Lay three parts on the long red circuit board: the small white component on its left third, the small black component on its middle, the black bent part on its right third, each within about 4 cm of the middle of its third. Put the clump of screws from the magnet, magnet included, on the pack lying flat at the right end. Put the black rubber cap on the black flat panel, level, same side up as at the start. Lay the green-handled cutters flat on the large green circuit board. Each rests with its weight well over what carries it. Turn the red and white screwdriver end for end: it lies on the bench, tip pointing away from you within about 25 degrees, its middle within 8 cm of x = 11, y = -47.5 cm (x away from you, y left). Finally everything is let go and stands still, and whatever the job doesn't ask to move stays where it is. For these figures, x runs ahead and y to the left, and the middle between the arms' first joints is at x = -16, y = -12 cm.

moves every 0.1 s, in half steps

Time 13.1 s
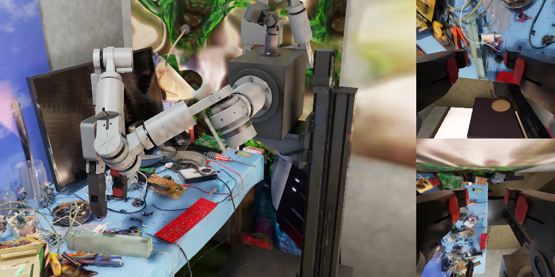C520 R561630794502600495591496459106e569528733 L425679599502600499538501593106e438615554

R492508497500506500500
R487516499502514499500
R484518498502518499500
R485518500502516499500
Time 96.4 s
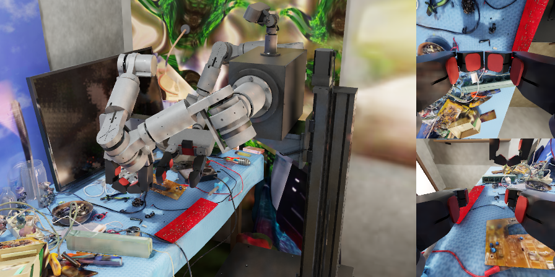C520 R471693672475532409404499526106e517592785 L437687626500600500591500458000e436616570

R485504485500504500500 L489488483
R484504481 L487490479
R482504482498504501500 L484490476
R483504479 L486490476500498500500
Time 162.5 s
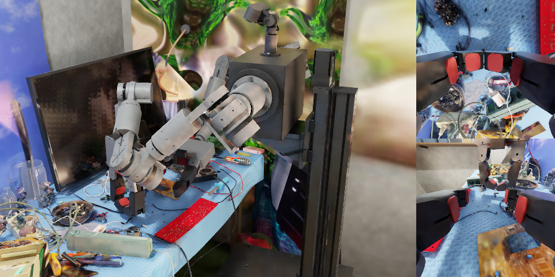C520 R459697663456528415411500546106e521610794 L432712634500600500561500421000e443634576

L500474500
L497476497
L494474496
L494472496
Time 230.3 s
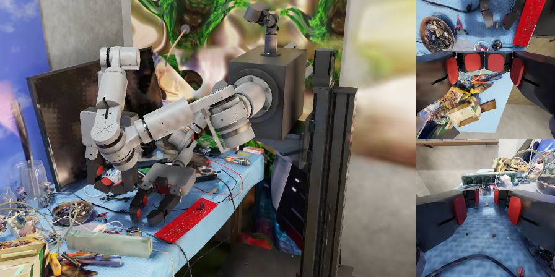C520 R444710629463525410408500538056e517630756 L427679609500600500592500461000e437608554

R500500500500500500510
hold
R500500500500500500519
hold
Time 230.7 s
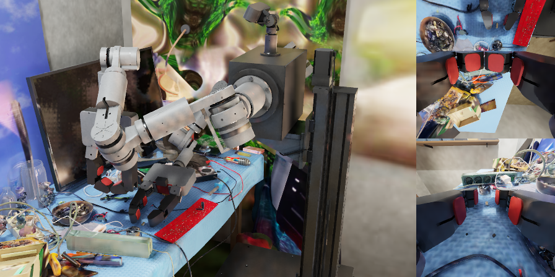C520 R444710629463525410408500538044e517630756 L427679609500600500592500461000e437608554

hold
R500500500500500500517
hold
hold
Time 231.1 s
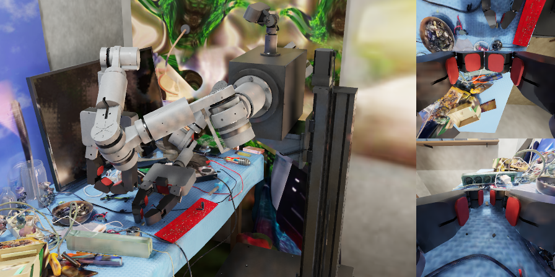C520 R444710629463525410408500538044e517630756 L427679609500600500592500461000e437608554

R500502500500500500517
hold
R500500500500500500507
R500498500500500500525
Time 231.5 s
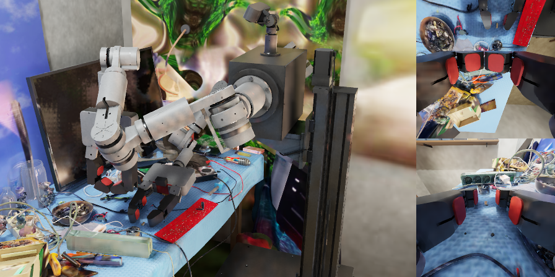C520 R444711630463525411408500538052e517630756 L427679609500600500592500461000e437608554

hold
R500500500500500500510
R500500500500500500513
hold
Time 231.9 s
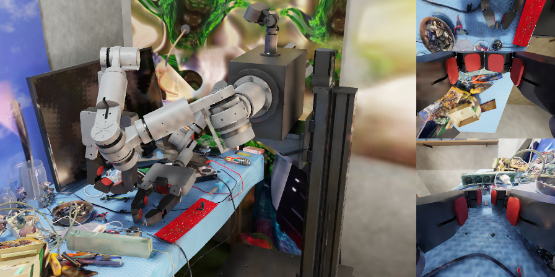C520 R444710629463525411408500538045e517630756 L427679609500600500592500461000e437608554

R500500500500500500515
R500500500500500500513
hold
R500500500500500500518
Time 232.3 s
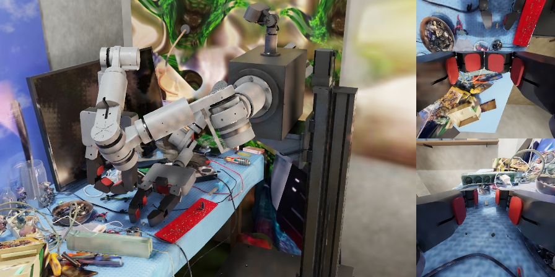C520 R444710629463525411408500538059e517630756 L427679609500600500592500461000e437608554

R500500500500500500508
hold
R500500500500500500517
R500500500500500500505
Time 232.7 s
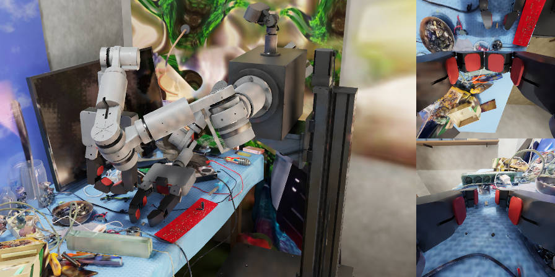C520 R444711629463525411408500538043e517630756 L427679609500600500592500461000e437608554

hold
R500500500500500500519
hold
hold
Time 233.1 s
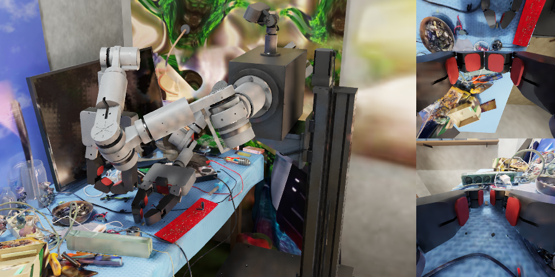C520 R444711629463525411408500538045e517630756 L427679609500600500592500461000e437608554

R500500500500500500524
hold
R500500500500500500510
R500500500500500500516
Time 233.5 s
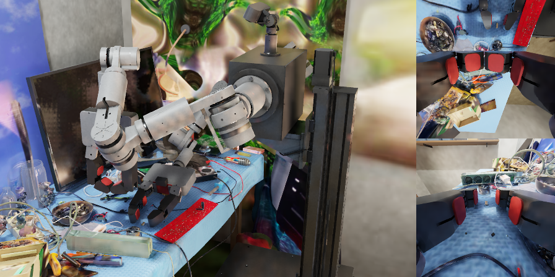C520 R444711629463525411408500538049e517630756 L427679609500600500592500461000e437608554

hold
R500500500500500500514
R500502500500500500507
R500504500
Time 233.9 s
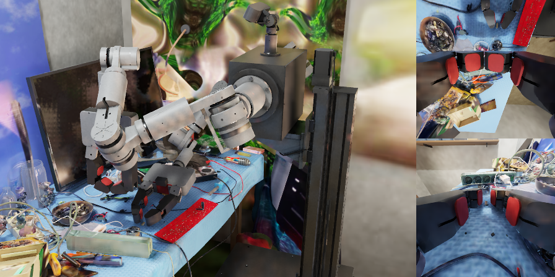C520 R444711630463525411408500539046e517630756 L427679609500600500592500461000e437608554

R500504500500500500517
R500504500
hold
R500502500500500500521
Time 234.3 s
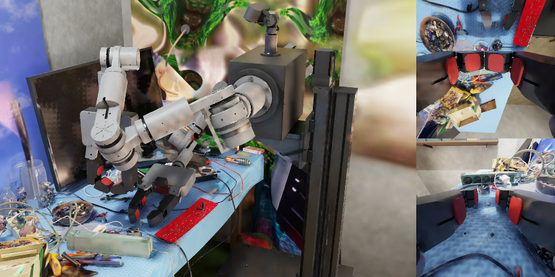C520 R444711630463524411408500539049e517630756 L427679609500600500592500461000e437608554

R500500500
R500500500500500500514
R500500500500500500508
hold
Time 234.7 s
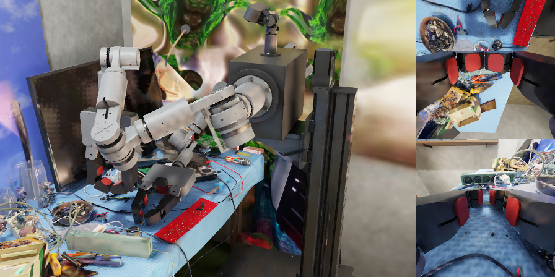C520 R444711629463524410408500538045e517630756 L427679609500600500592500461000e437608554

R500500500500500500518
hold
hold
R500500500500500500519
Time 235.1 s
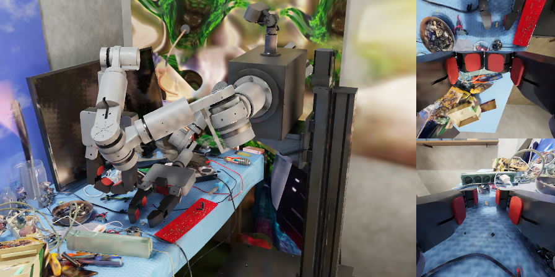C520 R444711629463524410408500538056e517630756 L427679609500600500592500461000e437608554

hold
R500500500500500500508
R500500500500500500518
hold
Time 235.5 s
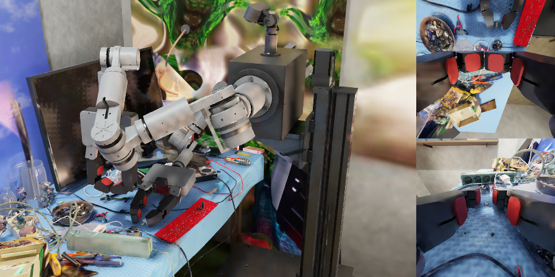C520 R444711629463524410408500538045e517630756 L427679609500600500592500461000e437608554

R500502500500500500509
R500500500500500500513
hold
R500500500500500500514
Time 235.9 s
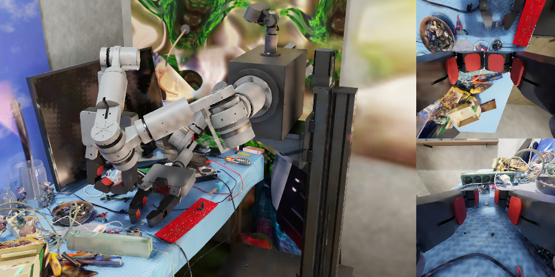C520 R444711629463524410408500538057e518631756 L427679609500600500592500461000e437608554

R500502500500500500505
hold
R500500500500500500520
hold
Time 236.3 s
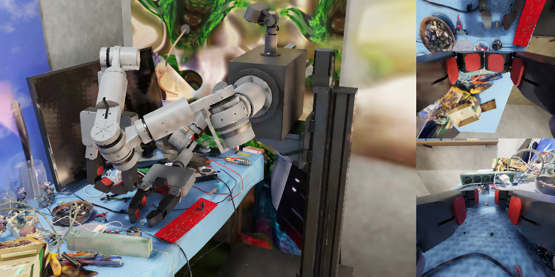C520 R444711630463524411408500539042e518631756 L427679609500600500592500461000e437608554

hold
R500500500500500500519
hold
R500500500500500500509
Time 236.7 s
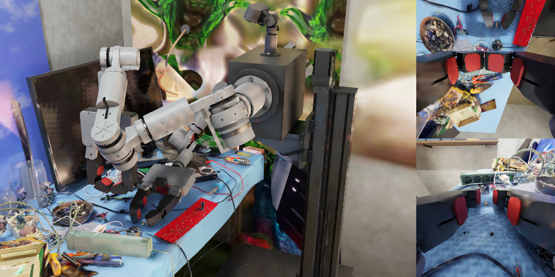C520 R444711630463524411408500539052e518631756 L427679609500600500592500461000e437608554

R498500501500500500514
hold
R502500499500500500513
R500500500500500500505
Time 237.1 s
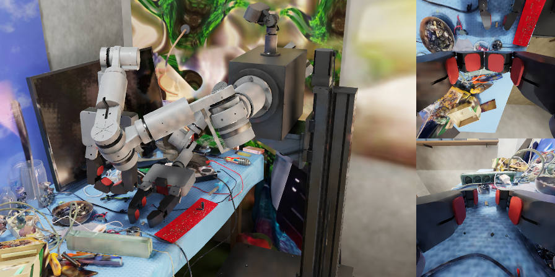C520 R444711629463524410408500538048e518631755 L427679609500600500592500461000e437608554

hold
R502500499500500500516
R500500500500500500512
hold
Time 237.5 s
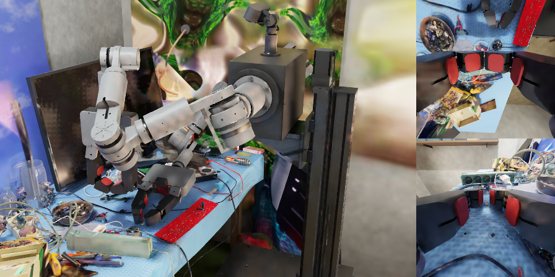C520 R444711629463524410408500538045e518631755 L427679609500600500592500461000e437608554

R500500500500500500516
hold
R500500500500500500505
R500500500500500500525
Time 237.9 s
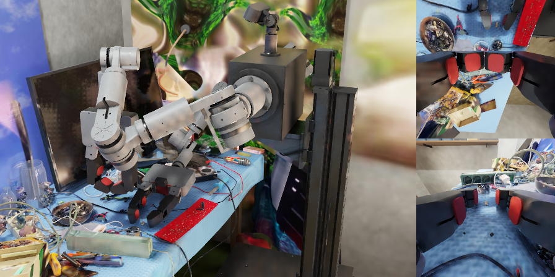C520 R444711630463524411408500539050e518631755 L427679609500600500592500461000e437608554

hold
R500500500500500500512
R500500500500500500509
hold
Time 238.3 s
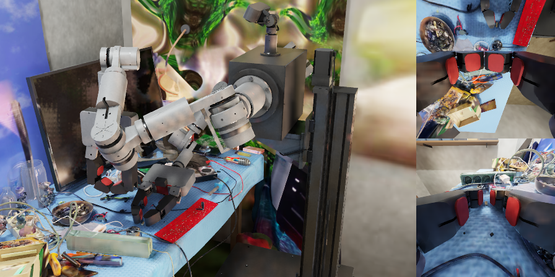C520 R444711630463524411408500539045e518631755 L427679609500600500592500461000e437608554

R500500500500500500518
hold
hold
R500500500500500500517
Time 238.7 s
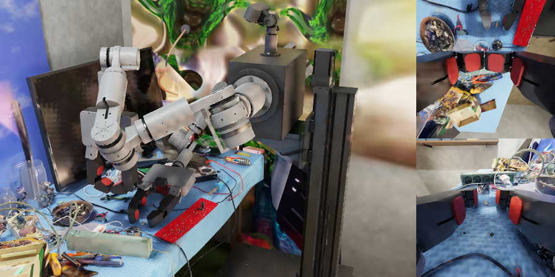C520 R444711630463524411408500539061e518631755 L427679609500600500592500461000e437608554

hold
R500500500500500500508
R500500500500500500520
hold
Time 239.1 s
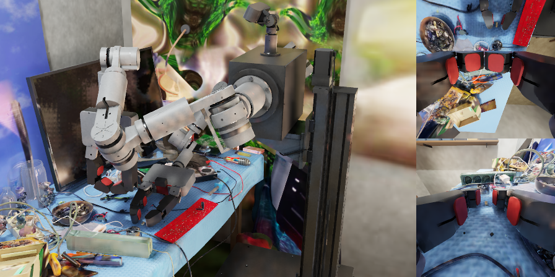C520 R444711630463524411408500539044e518631755 L427679609500600500592500461000e437608554

R500500500500500500509
R500500500500500500512
hold
R500500500500500500519
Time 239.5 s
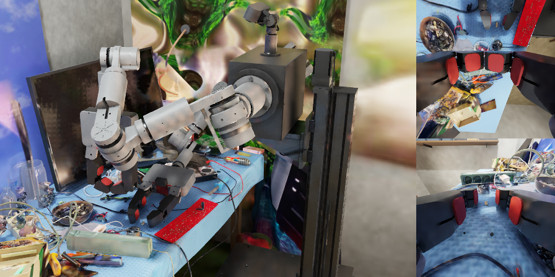C520 R444711630463524411408500539059e518631755 L427679609500600500592500461000e437608554

hold
hold
R500500500500500500518
hold
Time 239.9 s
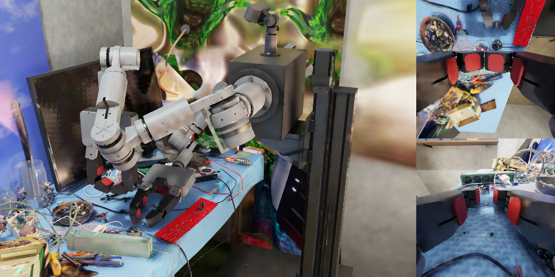C520 R444711630463524411408500539045e518631755 L427679609500600500592500461000e437608554

R500500500500500500508
R500500500500500500517
hold
R500500500500500500512
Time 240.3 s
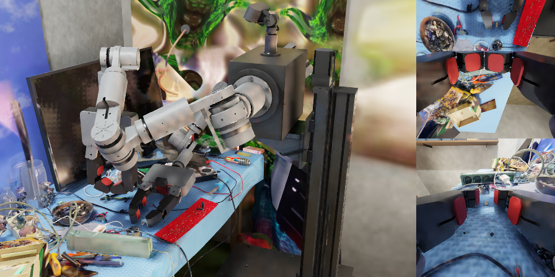C520 R444711630463524411408500539055e518631755 L427679609500600500592500461000e437608554

R500500500500500500511
hold
R500500500500500500516
hold
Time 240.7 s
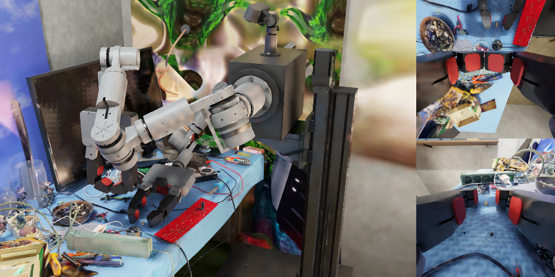C520 R444711630463524411408500539045e518631755 L427679609500600500592500461000e437608554

hold
R501500502500500500518
hold
hold
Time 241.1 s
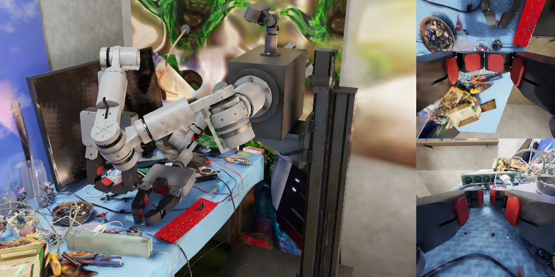C520 R444711629463524410408500538044e518631755 L427679609500600500592500461000e437608554

R500500500500500500519
hold
R500500500500500500507
R500500500500500500518
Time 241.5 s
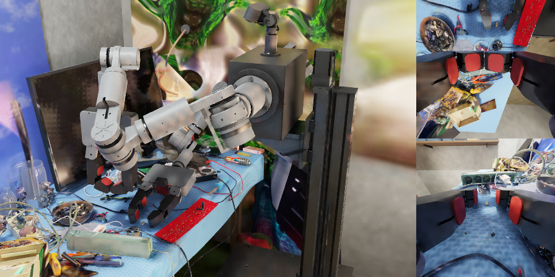C520 R444711629463524410408500538054e518631755 L427679609500600500592500461000e437608554

hold
R499500498500500500507
R500500500500500500515
hold
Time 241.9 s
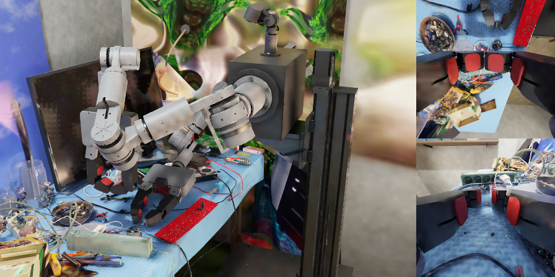C520 R444711629463524410408500538044e518631755 L427679609500600500592500461000e437608554

R500502500500500500513
R500502500500500500516
hold
R500500500500500500519
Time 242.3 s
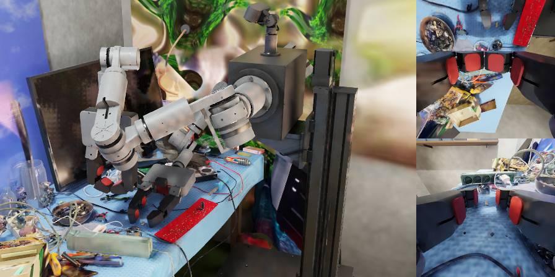C520 R444711630463524410408500538059e518631755 L427679609500600500592500461000e437608554

hold
hold
R500500500500500500516
hold
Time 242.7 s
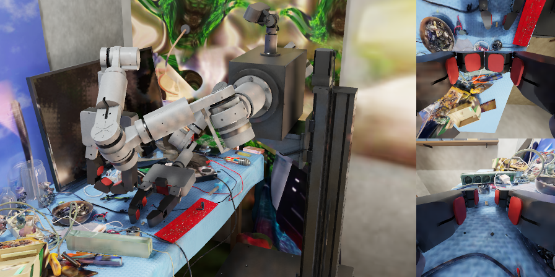C520 R444711630463524410408500538042e518631755 L427679609500600500592500461000e437608554

hold
R500500500500500500521
hold
R500500500500500500510
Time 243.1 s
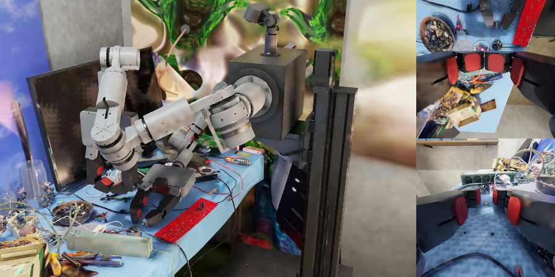C520 R444711630463524410408500538052e518631755 L427679609500600500592500461000e437608554

R500498500500500500513
hold
R500500500500500500513
R500502500500500500509
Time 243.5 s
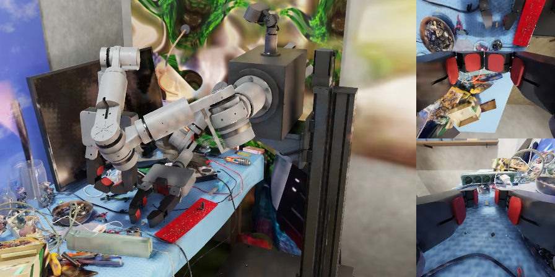C520 R444711629463524410408500538042e518631755 L427679609500600500592500461000e437608554

hold
R500500500500500500521
hold
R500500500500500500511
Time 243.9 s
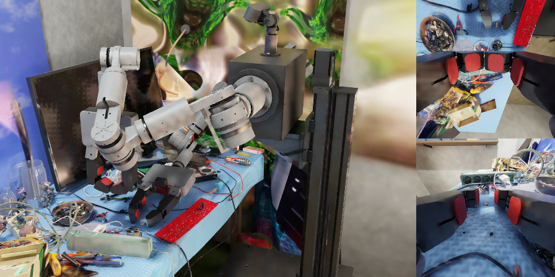C520 R443711630463524411408500539052e518631755 L427679609500600500592500461000e437608554

R500500500500500500508
hold
R500500500500500500518
hold
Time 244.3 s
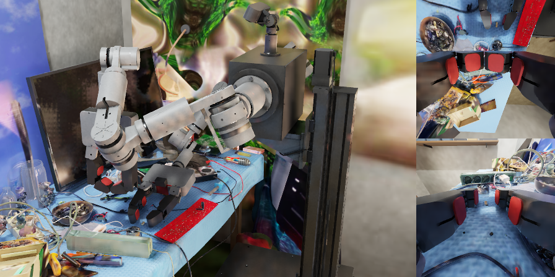C520 R443711630463524411408500539043e518631755 L427679609500600500592500461000e437608554

hold
R500500500500500500524
hold
R500502500500500500508
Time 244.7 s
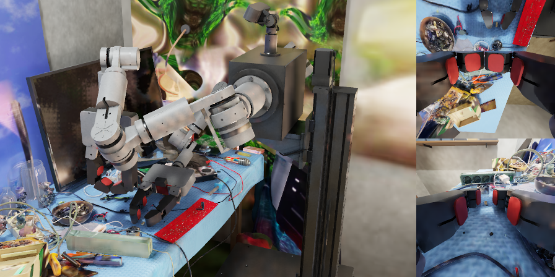C520 R444711630463524410408500539051e518631755 L427679609500600500592500461000e437608554

R500504500500500500515
hold
R500502500500500500514
R500504500
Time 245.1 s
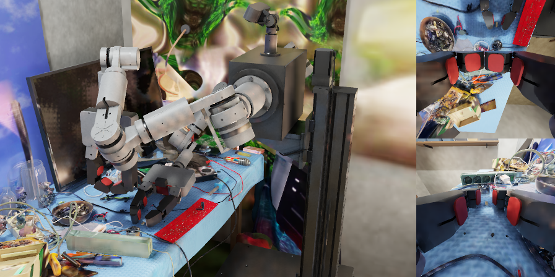C520 R444711629463524410408500538051e518631755 L427679609500600500592500461000e437608554

R502502499500500500509
hold
hold
R500500500500500500514
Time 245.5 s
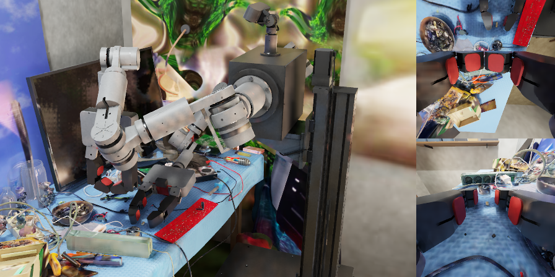C520 R444711629463524410408500538057e518631755 L427679609500600500592500461000e437608554

hold
R500502500500500500509
hold
hold
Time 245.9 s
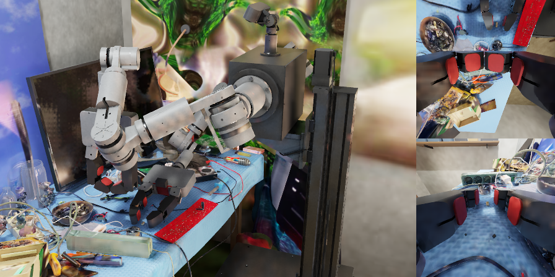C520 R444711629463524410408500538053e518631754 L427679609500600500592500461000e437608554

R500500500500500500508
hold
R498502501500500500514
hold
